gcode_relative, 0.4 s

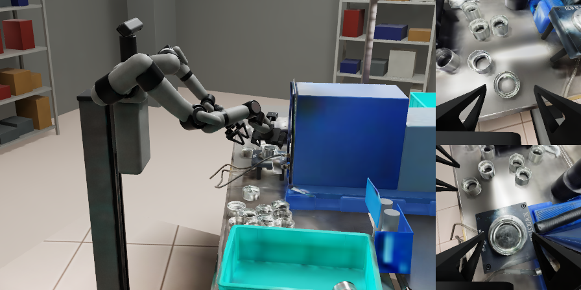R 501 259 138, 16 59 -79, 97 -26 0, 89. L 380 485 80, 70 -12 -71, -18 -98 0, 89. Camera 499 -1749 869, -10 93 -34, 99 11 0

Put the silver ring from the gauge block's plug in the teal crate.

T1 G91 G1 X0.8 Y-0.4 Z-18.3 A0.0 B0.0 C0.0 S89.2
T2 G91 G1 X0.0 Y0.0 Z0.0 A0.0 B0.0 C0.0 S89.9
